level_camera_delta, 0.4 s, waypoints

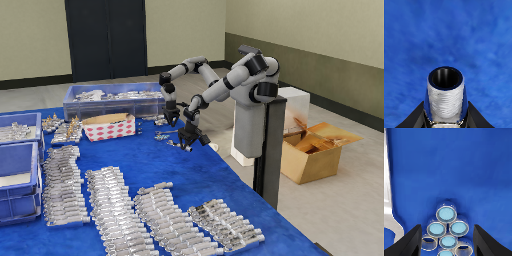R -110 704 1991, 1 100 1, 43 0 -90, 39. L -32 698 1667, -26 95 17, -64 -4 -77, 28. Camera 780, 0 34 94, 100 0 0

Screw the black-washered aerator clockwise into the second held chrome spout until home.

R489494520500497502501 L476490452502467497487
